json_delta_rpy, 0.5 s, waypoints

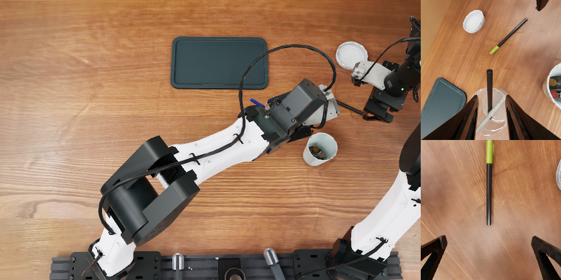R 379 -370 78, 4 9 -100, 88 -48 0, 93. L 341 -173 117, 52 -46 -72, -85 -36 -38, 34. Camera 8 36 881, 32 0 -95, -1 -100 0

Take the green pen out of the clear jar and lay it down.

{"right": {"position": {"x": 0.1, "y": 0.0, "z": 0.0}, "grip": 1.00}, "left": {"position": {"x": 9.3, "y": -3.0, "z": -6.2}, "rotation": {"roll": -0.1, "pitch": -0.2, "yaw": 0.0}}}
